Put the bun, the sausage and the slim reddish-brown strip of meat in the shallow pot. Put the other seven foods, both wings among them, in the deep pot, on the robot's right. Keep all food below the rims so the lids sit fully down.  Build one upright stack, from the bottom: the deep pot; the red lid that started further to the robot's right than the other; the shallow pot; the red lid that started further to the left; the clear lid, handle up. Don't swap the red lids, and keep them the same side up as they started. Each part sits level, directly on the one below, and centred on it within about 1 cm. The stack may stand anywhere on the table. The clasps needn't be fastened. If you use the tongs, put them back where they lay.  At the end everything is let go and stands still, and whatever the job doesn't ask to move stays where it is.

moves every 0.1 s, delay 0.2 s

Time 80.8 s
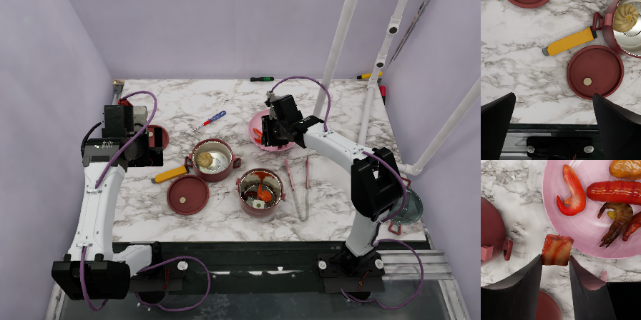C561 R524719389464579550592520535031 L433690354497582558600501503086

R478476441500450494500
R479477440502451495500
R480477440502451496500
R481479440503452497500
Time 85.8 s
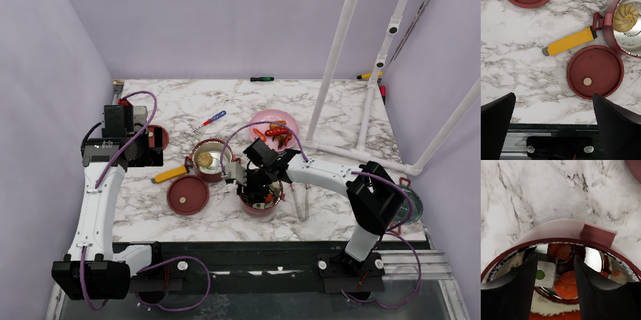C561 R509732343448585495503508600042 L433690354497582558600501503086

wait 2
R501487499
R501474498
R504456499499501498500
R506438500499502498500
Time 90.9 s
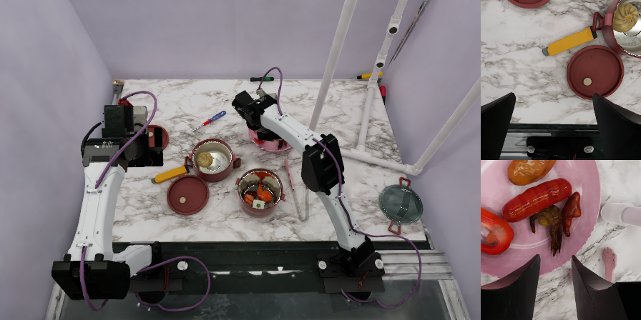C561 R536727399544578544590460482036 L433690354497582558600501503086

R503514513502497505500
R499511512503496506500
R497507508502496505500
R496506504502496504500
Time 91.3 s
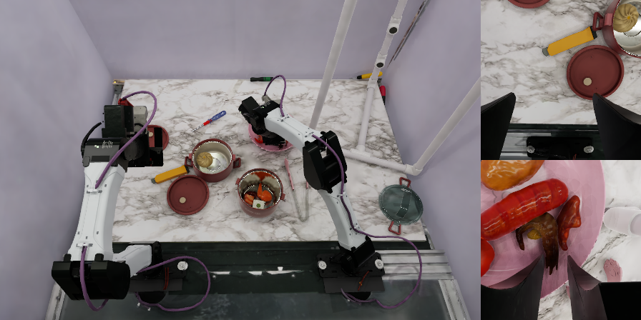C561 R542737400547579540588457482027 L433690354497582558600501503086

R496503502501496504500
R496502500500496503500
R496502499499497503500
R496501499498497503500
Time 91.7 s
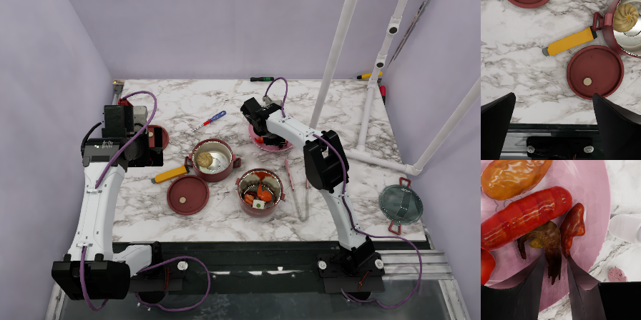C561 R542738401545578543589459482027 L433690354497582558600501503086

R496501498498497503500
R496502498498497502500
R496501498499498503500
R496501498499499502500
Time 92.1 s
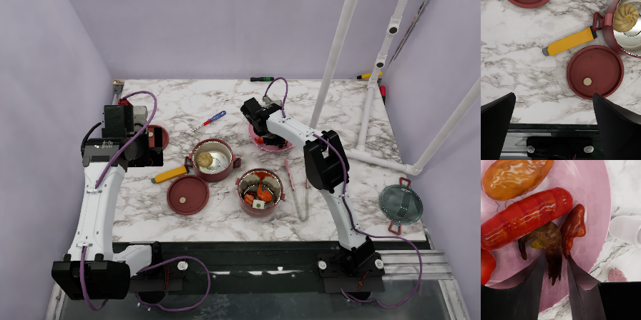C561 R542738402545578544589459483027 L433690354497582558600501503086

R497501498
R497501498
R497501498
R497501498
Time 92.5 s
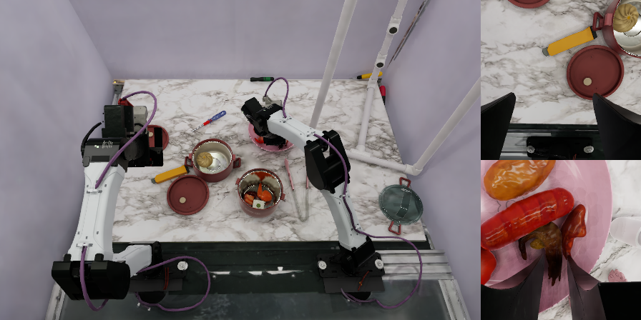C561 R542738402543579544590460483027 L433690354497582558600501503086

R498501499
hold
hold
hold
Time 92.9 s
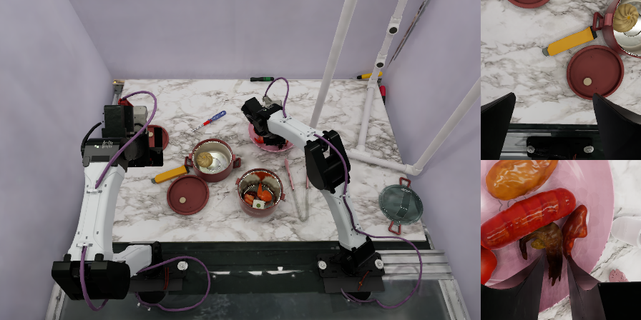C561 R542738401543579544590460484026 L433690354497582558600501503086

R500501499499500500494
R500500499499500500494
R500500500500500500488
R501499500500500499489
R502499500500500499490
R502499500500500499490
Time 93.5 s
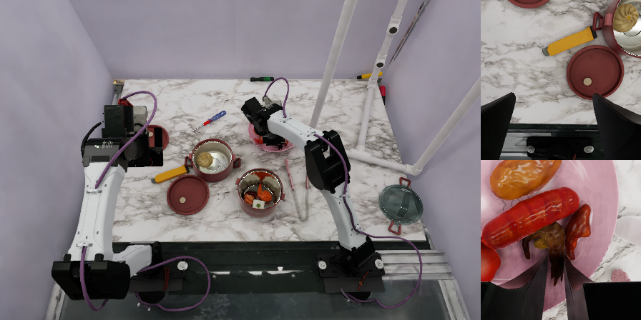C561 R541739401541580543591461484018 L433690354497582558600501503086

R502499500500500499494
R502499500500500499494
R502499500500500499494
R502499500500500499504
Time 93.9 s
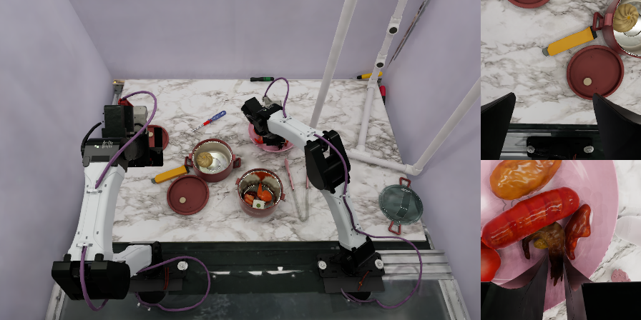C561 R541739401541580543591461484018 L433690354497582558600501503086

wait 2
R500489501502500500500
R498479502504500502500
R496461502506499504500
R494444503508498506500
R486436494504490507500
R477434486501482508500
R468443468495470508500
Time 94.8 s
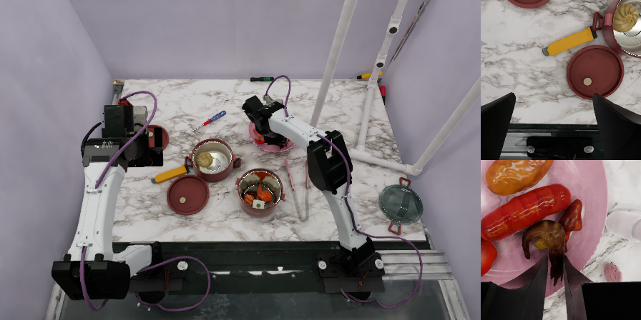C561 R542736400542581542591461485018 L433690354497582558600501503086

R462452454492462508500
R463464443489458506500
R466471439489456505500
R469478440490456504500
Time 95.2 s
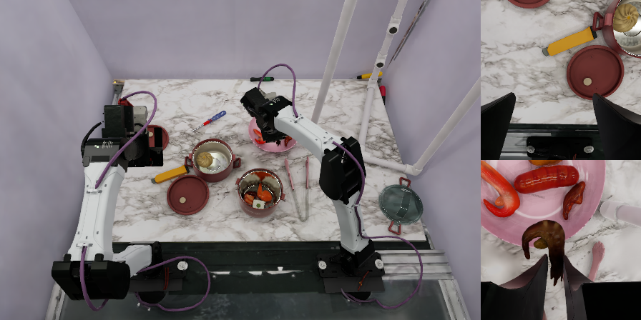C561 R534717390523585547594469510018 L433690354497582558600501503086

R471482439491455503500
R472483442492456504500
R472484444494457504500
R475489454496463505500
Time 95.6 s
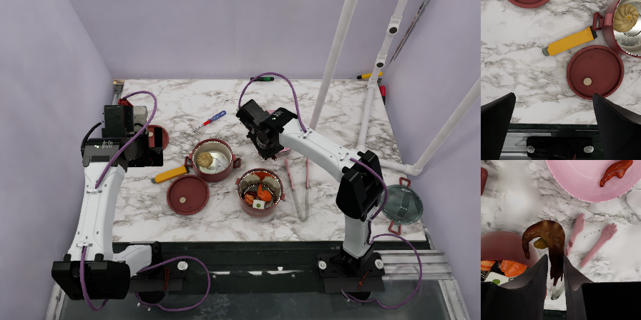C561 R526710371502591541582475551018 L433690354497582558600501503086

R477494461498469505500
R485505476499479504500
R491514487500488503500
R492512498502494504500
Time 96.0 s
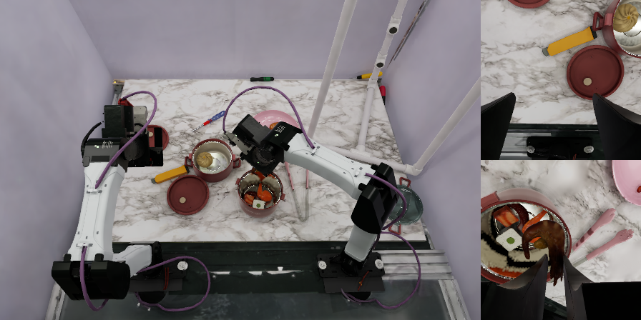C561 R520708355488594532560481578018 L433690354497582558600501503086

R490505504503497505500
R486497507504497507500
R485494508505498507500
R486494507504498507500
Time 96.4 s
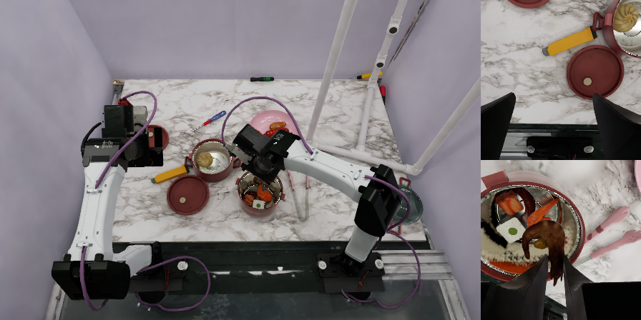C561 R522712351489595528555482582018 L433690354497582558600501503086

R487494507504498507500
R488495506504498506500
R491496504503499505500
R495498502502499503500
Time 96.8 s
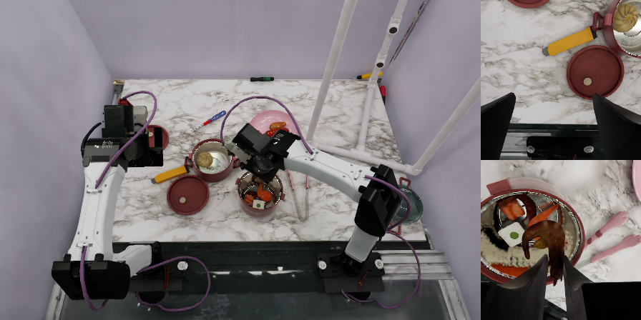C561 R520712352486594530554482582018 L433690354497582558600501503086

hold
R500502499
R501502499
hold
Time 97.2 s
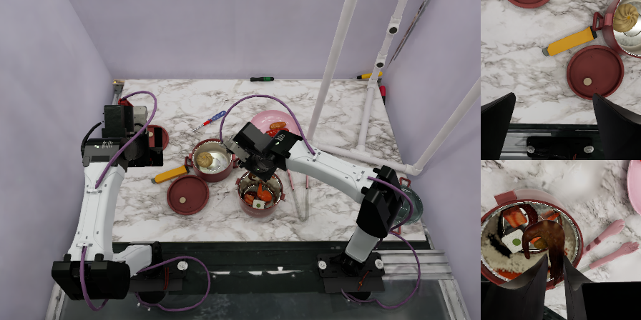C561 R518710354482593532554482582018 L433690354497582558600501503086

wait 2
R501515498
R500529497
R499543499501500501500
R495547503502501503500
R493539506503501504500
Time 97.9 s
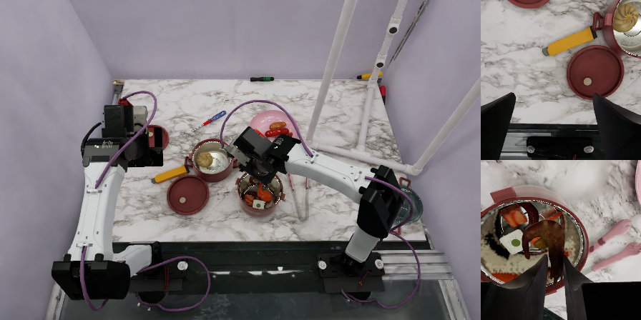C561 R519714352483594531554482582018 L433690354497582558600501503086

R493531507502501503500
R492518507502501503500
R494512506
R496510504500501500514
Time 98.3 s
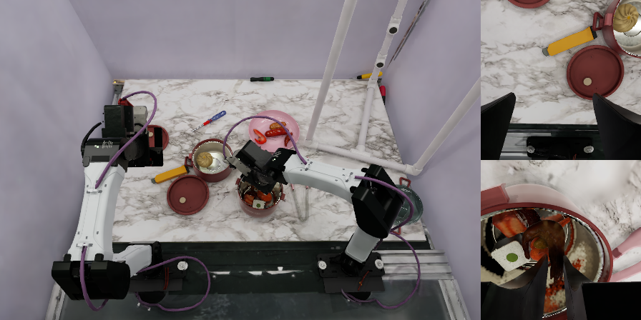C561 R521727351483594531553482583018 L433690354497582558600501503086

R498509503499501499511
R500509502499501498509
R500510501
R501508501
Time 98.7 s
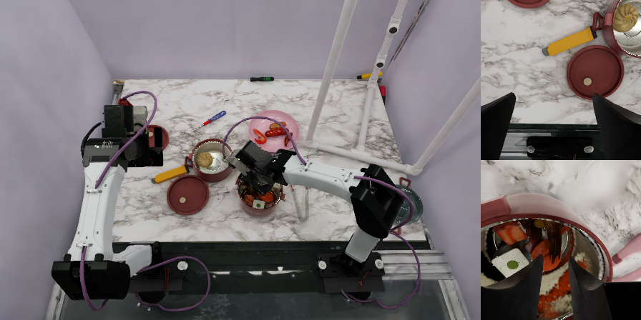C561 R519728352481592533554482582029 L433690354497582558600501503086

R501505501
hold
hold
hold
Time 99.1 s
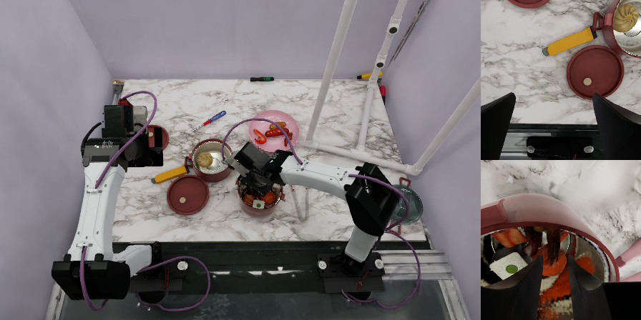C561 R519731352483593531553482583029 L433690354497582558600501503086

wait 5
R500486500
R501473499
R503456499499501499500
R507442498498501499500
R507444503496501500500
R508452506495500501500
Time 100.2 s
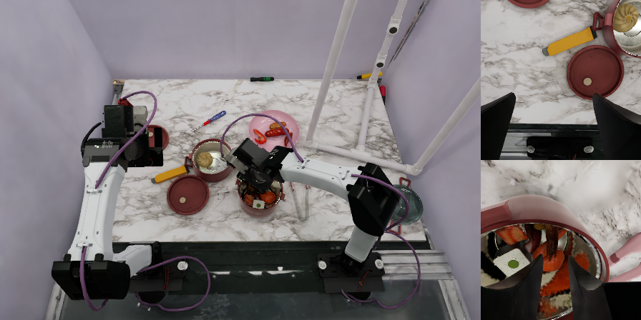C561 R518725353482593532554482583029 L433690354497582558600501503086

R508472524492502504500
R506489541490502507500
R505506558488503509507
R504516566487503511506
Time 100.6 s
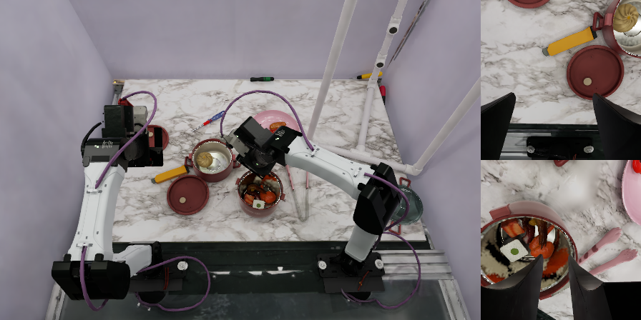C561 R517710360478592532558485580029 L433690354497582558600501503086

R503516568488503514507
R500511569490503517500
R499509568493502520500
R499510568495502521500
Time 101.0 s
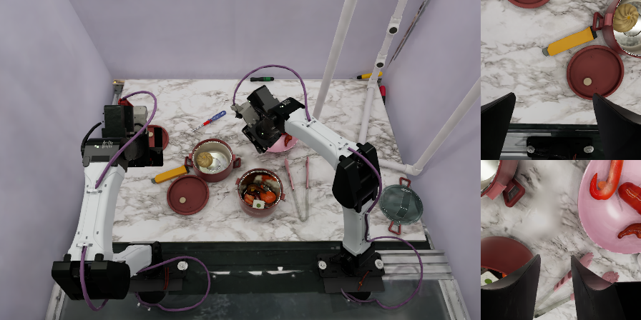C561 R520716385473592527568498574036 L433690354497582558600501503086

R502514557496501520500
R504516551498501519500
R500519529498499513500
R494518516499497509500
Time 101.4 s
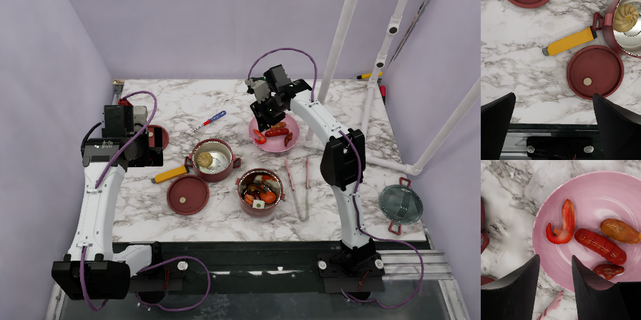C561 R523720406461588527573511568037 L433690354497582558600501503086

R489508505500496507500
R486500502501495506500
R488495500502496505500
R490496499501496505500
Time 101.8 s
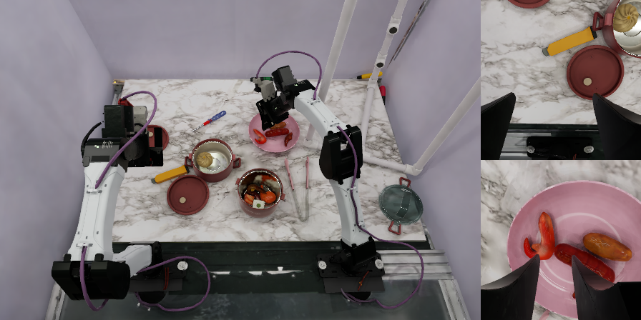C561 R526729414457586526574518564037 L433690354497582558600501503086

R490496499501496504500
R491496497500496504500
R492497497500496503500
R494497498500497502500
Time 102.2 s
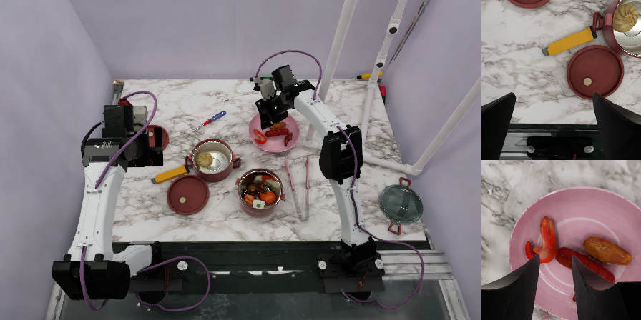C561 R526728415455585527574519565037 L433690354497582558600501503086

R496498499
R498499500
hold
R501499502
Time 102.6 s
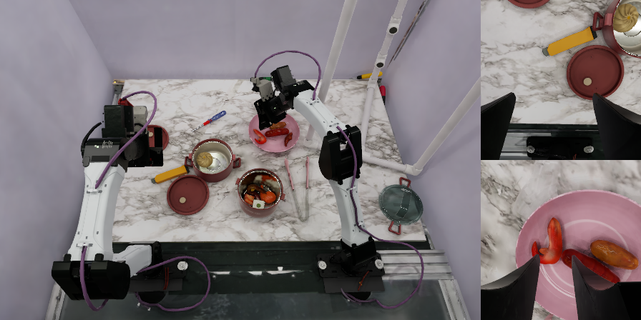C561 R524728414452584525571521567037 L433690354497582558600501503086

R501499502
hold
R502502500
R502503499
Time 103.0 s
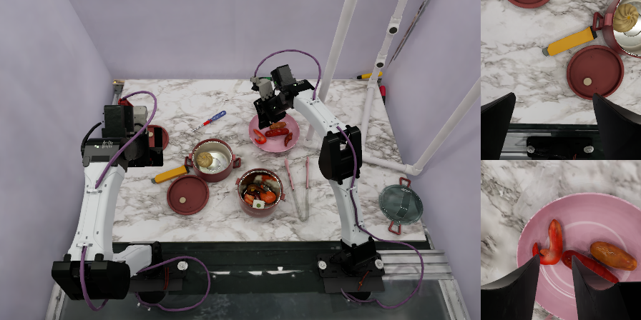C561 R523727414452584525571521567037 L433690354497582558600501503086

R502502499
R501501499
hold
hold
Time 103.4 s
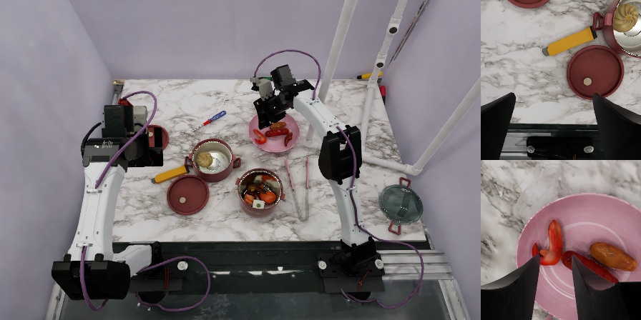C561 R523727414452584525571521567037 L433690354497582558600501503086

R496508497500497499500
R491515494500493498500
R488522494501491497494
R486527495502490497494
R487526498502493498494
R491524502502496499500
R496522503
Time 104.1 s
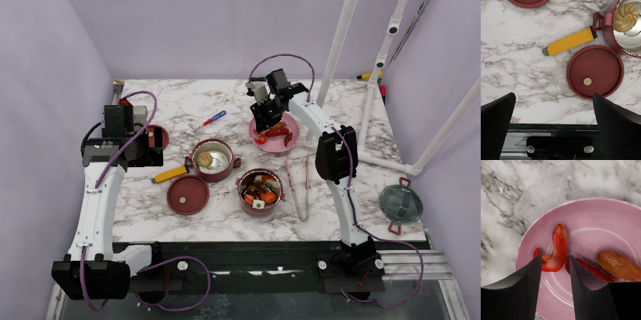C561 R520732413452585522566519572032 L433690354497582558600501503086

R500522502500500500500
R501517500
R501512500
R500508501
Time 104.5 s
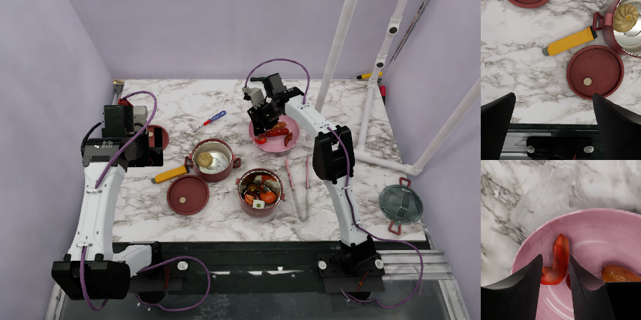C561 R519737413452585521565518574031 L433690354497582558600501503086

R501507501
R501507500
R501507499
R500504499
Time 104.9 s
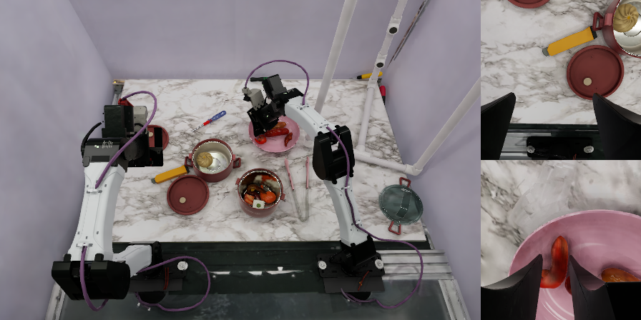C561 R518738413452585521565518574031 L433690354497582558600501503086

hold
R501502499
R501502498
R501502498
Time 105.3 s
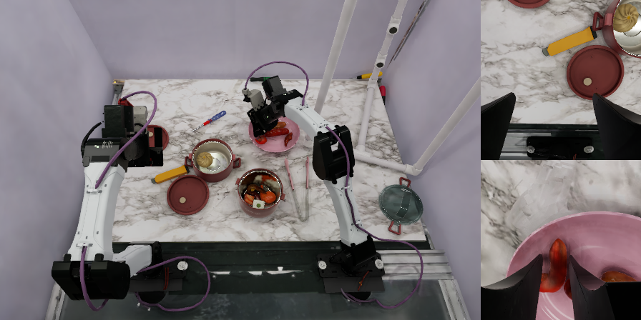C561 R518739413451585522565518574030 L433690354497582558600501503086

R501502498
R502501498
R501501498
R501501497
R501501497
R502501498
R501501498499500499494
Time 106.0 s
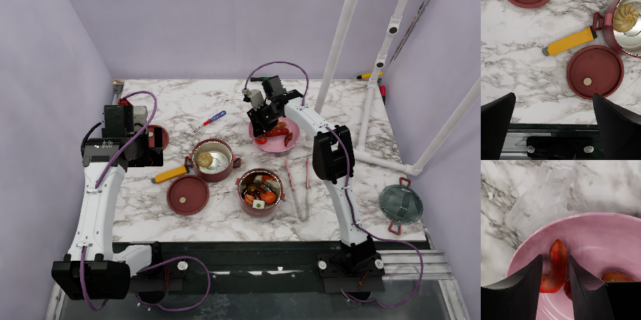C561 R518739413451584522565518574030 L433690354497582558600501503086

R501501498499500499494
R501501498499500499488
R502501498499500499488
R501501498499500499488
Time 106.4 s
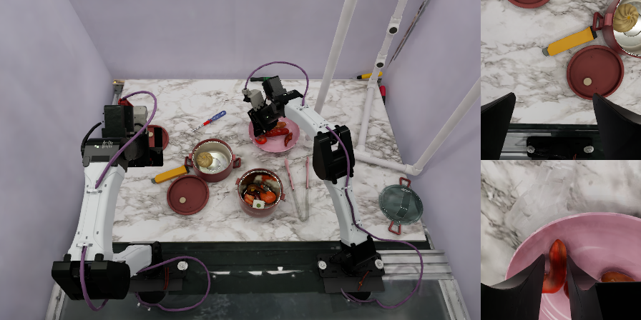C561 R518739413451584522565518574024 L433690354497582558600501503086

R501501498499500499488
R501501498499500499494
R501501499499500499494
R501501499499500499494
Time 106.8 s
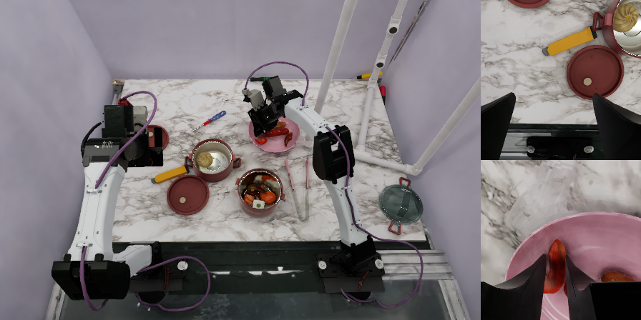C561 R518740413451584522565518574022 L433690354497582558600501503086

R501501499499500499504
R501501499
hold
hold
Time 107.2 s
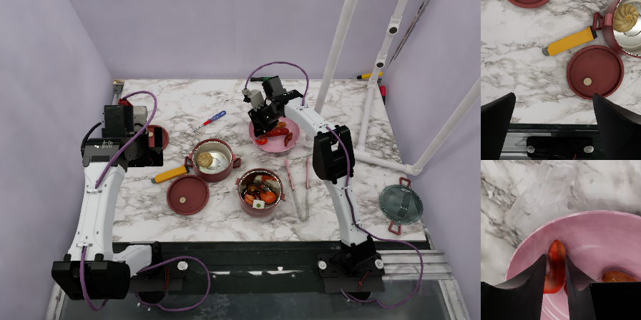C561 R518740413451585521565518574022 L433690354497582558600501503086

hold
R500500502
R500500502
R500500502
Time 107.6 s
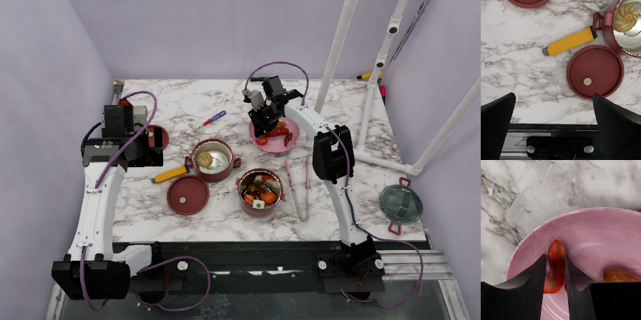C561 R519740412452585521565519574022 L433690354497582558600501503086

R500500502
R500500502
R499500502
R500500502
R499489503503500501500
R498479505505500502500
R497461504507500503500
R496444503510500504500
R497432492508498501500
R498421481507497500500
R496414462508494498500
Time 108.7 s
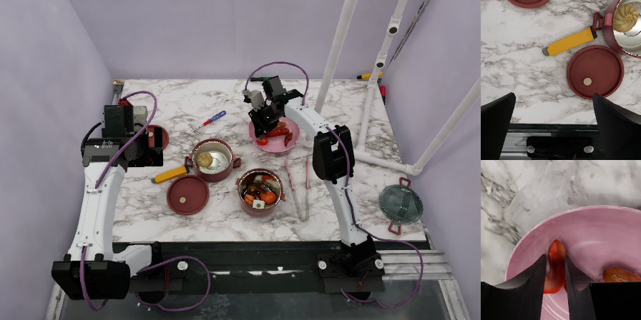C561 R519739412453586520565518573022 L433690354497582558600501503086

R495414445508493497500
R497423429507492496500
R500435421505491495500
R503450419504492495500
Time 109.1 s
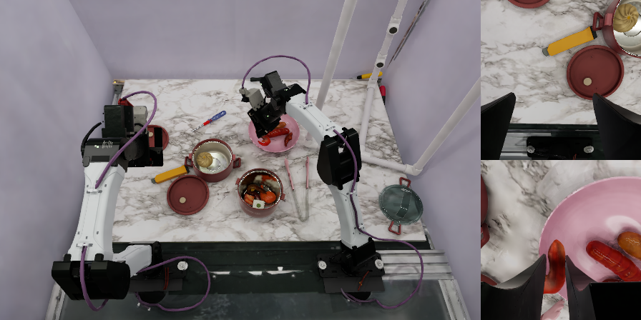C561 R519724400458589518562514577022 L433690354497582558600501503086

R505460420503493494500
R505469420504494495500
R503473421504494496500
R502480429505496499500
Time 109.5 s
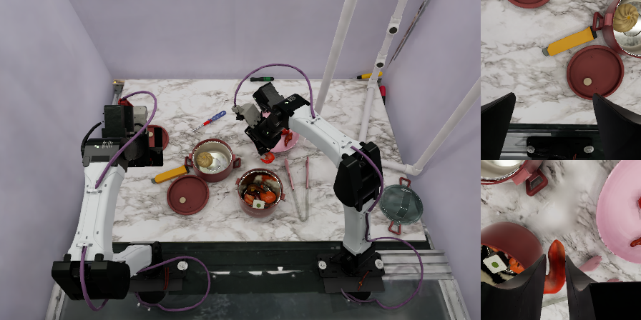C561 R519713375465593514554508584022 L433690354497582558600501503086

R501485440505497502500
R503496460504500503500
R502504477503502504500
R498501494504503506500
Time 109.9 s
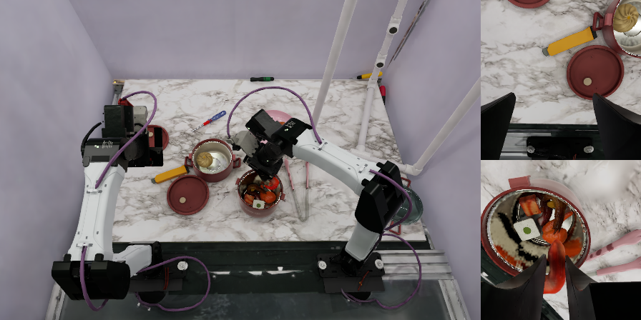C561 R521712350471595510545505589022 L433690354497582558600501503086

R495495501505504507500
R492487505506504509500
R491484505506503509500
R492484504505503509500
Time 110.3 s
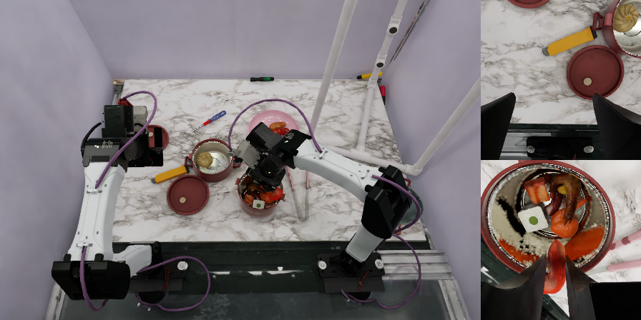C561 R523716346474596508544505589022 L433690354497582558600501503086

R493484503504503508500
R494485502504503508500
R496490502503502505500
R498496501501501503500
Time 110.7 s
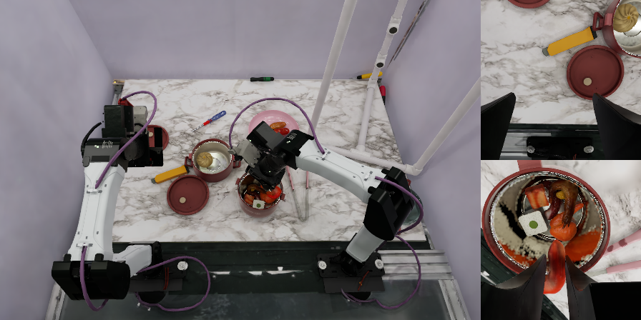C561 R522714347470595512546504589022 L433690354497582558600501503086

hold
R500504500
R500503499
R500503499
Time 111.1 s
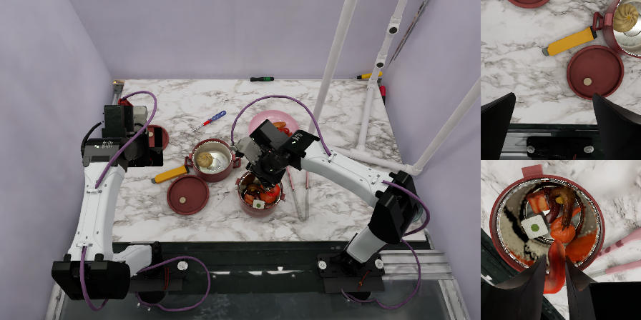C561 R521711347466593515547503588022 L433690354497582558600501503086

R499503499
R499503499
R499502499
R500502499
R500502499
R500502499
R499514500
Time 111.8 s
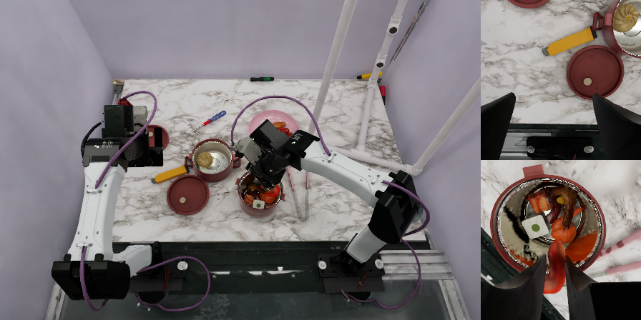C561 R521711347466593515547503588022 L433690354497582558600501503086

R498526501
R497538503501500500500
R495542505502500502500
R495535506503500502500
